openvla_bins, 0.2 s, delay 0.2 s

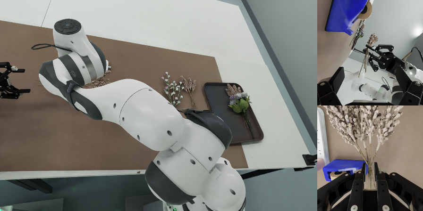R -347 -89 815, -29 37 88, 14 93 -35, 20. L -527 -98 760, 95 -5 32, 15 -81 -57, 88. Camera 851, 27 -50 -82

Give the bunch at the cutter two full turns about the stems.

128 128 128 128 128 128 1 129 128 128 203 126 154 255
